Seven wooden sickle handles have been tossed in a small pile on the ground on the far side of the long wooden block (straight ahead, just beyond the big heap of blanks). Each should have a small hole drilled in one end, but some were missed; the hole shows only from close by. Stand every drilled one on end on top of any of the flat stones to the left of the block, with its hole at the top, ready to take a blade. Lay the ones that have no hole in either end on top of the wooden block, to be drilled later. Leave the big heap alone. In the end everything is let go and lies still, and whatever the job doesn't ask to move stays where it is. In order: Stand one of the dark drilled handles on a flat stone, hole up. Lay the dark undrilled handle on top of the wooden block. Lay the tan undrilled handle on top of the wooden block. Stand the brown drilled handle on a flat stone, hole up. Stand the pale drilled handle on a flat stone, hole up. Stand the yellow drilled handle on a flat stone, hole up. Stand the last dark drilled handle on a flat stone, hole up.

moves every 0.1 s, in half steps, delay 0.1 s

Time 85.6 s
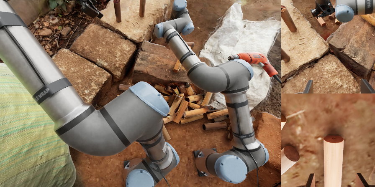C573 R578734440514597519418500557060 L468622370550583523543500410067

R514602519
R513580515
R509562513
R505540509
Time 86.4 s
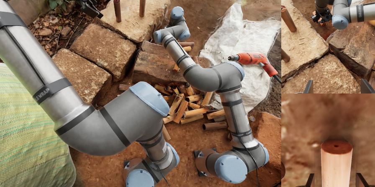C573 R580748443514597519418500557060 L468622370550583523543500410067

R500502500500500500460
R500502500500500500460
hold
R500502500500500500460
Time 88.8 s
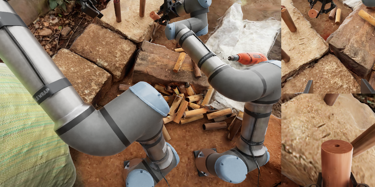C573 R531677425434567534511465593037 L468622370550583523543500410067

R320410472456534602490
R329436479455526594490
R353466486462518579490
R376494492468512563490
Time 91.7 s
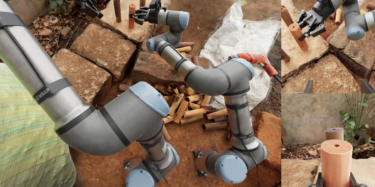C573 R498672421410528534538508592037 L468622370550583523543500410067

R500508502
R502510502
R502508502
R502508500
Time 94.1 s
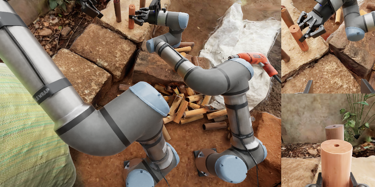C573 R498673421410528534538508592041 L468622370550583523543500410067

R523486492500500500528
R542480486500500500512
R585482474482504500500
R622488466466506501500
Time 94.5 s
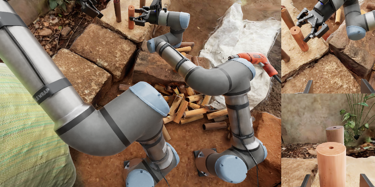C573 R501672420410528534538508592070 L468622370550583523543500410067

R650516467434514500500
R666542470410520499500
R671562479390530499495
R673576483380536496495
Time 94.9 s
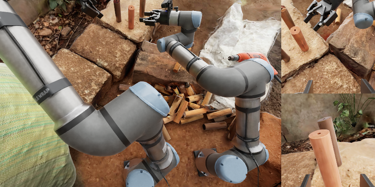C573 R519674417412537530543533584070 L468622370550583523543500410067

R670584489374542494492
R670586493372548491490
R669588497374552490495
R669586499377556486495
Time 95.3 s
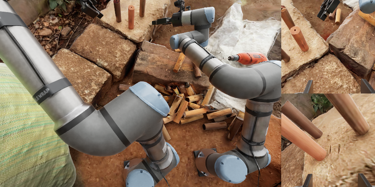C573 R539684416418554521557568547063 L468622370550583523543500410067

R669584501379562482500
R669582502381564480500
R670582505384570477500
R672582505386572473500
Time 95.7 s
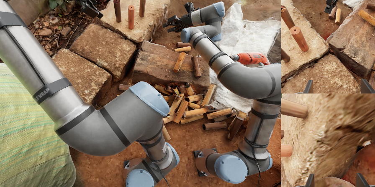C573 R559694416427568510567574494060 L468622370550583523543500410067

R674588507389576469494
R674586507391578465494
R672586509397580462492
R670586509402580458490
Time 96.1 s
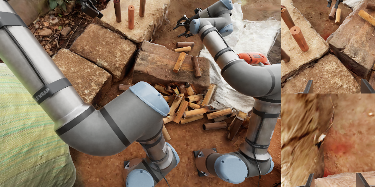C573 R580704418438579497565549443055 L468622370550583523543500410067

R656584507412576459500
R644582506422570458500
R618580502435560463500
R597578499447552467500
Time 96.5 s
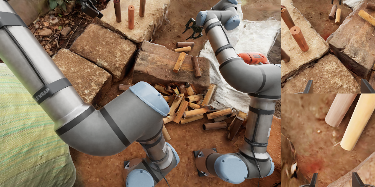C573 R598713419450585485548513413050 L468622370550583523543500410067

R565570496462538476500
R539562494474526483500
R521546494485516490500
R510530497490508495500
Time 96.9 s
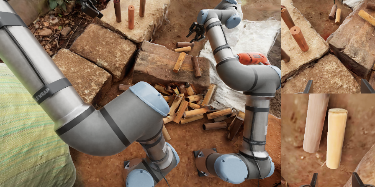C573 R605721418455587479535495406050 L468622370550583523543500410067

R504520498496504498500
R502512498
R502508498
R502508498
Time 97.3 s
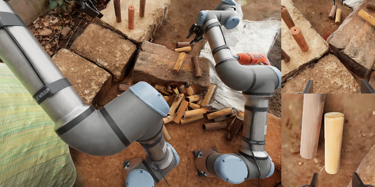C573 R606723418456587479533494406050 L468622370550583523543500410067

R502506500
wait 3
R492516495
R485534490
R470562483500502502495
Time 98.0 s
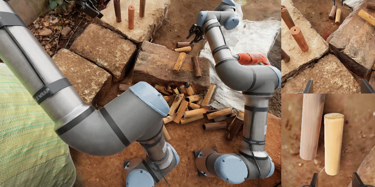C573 R606724418456587479533493406050 L468622370550583523543500410067

R456578478502502502495
R448592475502502502495
R444602472
R446596475
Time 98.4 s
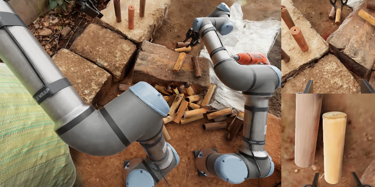C573 R601734415455587479532494405045 L468622370550583523543500410067

R450590477
R460570482
R467558485
R479542488
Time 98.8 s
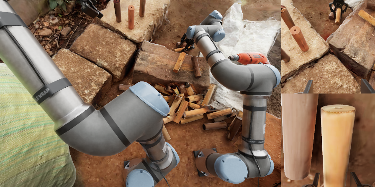C573 R595744413455587480532495405045 L468622370550583523543500410067

R487526493
R492516495
R494510495
R496506496500498500460
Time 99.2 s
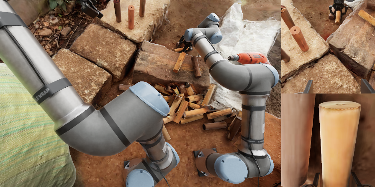C573 R594746412455587480532495405045 L468622370550583523543500410067

R496504498500498500460
R498504498500498500460
R498504498
R498504498500500500465
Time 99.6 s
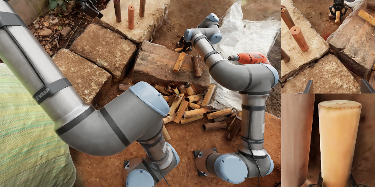C573 R594747412455587480532495406035 L468622370550583523543500410067

R498502498500500500465
R498502498500500500465
hold
hold
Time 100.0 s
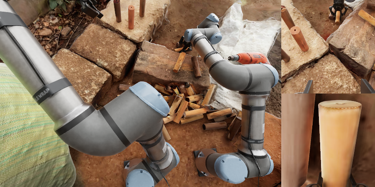C573 R594747412455587480532495405035 L468622370550583523543500410067

hold
R498502498498500500514
R498502498498500500509
R498502498498500500509
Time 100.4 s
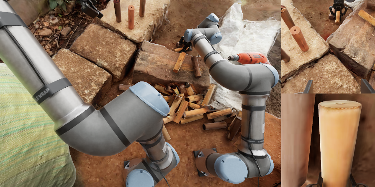C573 R594747412455587480532495405035 L468622370550583523543500410067

R498502500500500502509
R498504498500500502508
R498504498
hold
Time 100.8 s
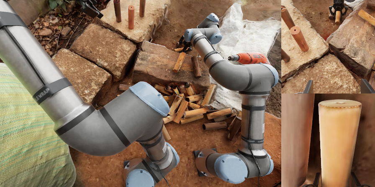C573 R594746412455587480532495405044 L468622370550583523543500410067

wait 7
R500502500
R500504500
R500506500
R500504500
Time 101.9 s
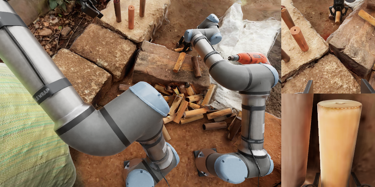C573 R594747412454587480532495405044 L468622370550583523543500410067

hold
hold
hold
R500500500500500498460
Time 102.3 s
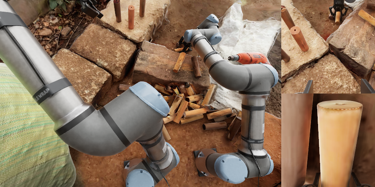C573 R594748412454587480532495405044 L468622370550583523543500410067

R500500500500500498460
R500500500500500498460
hold
R498498502500500500465
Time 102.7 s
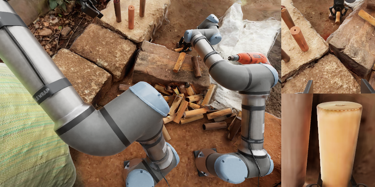C573 R594748412455587480532495405035 L468622370550583523543500410067

R498498502500500500465
R498498502500500500465
hold
hold
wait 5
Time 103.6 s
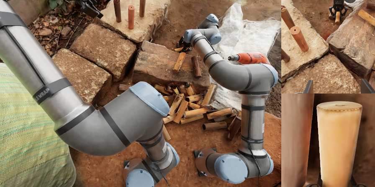C573 R593748412455587480532495405035 L468622370550583523543500410067

hold
R508480501
R514458501
R524410500
R532366501
R515326491507488507490
R496302481513478511490
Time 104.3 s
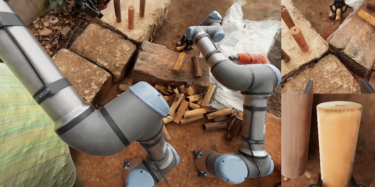C573 R596737412455587479533494406035 L468622370550583523543500410067

R453298465524460520490
R418300454533446527490
R379320442545430535490
R354338433552420539490
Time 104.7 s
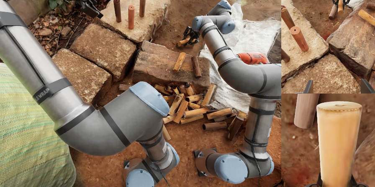C573 R590714408451585480548508413035 L468622370550583523543500410067

R332358429560412544490
R316374428566408547490
R306390429572406547490
R298402428577404550490
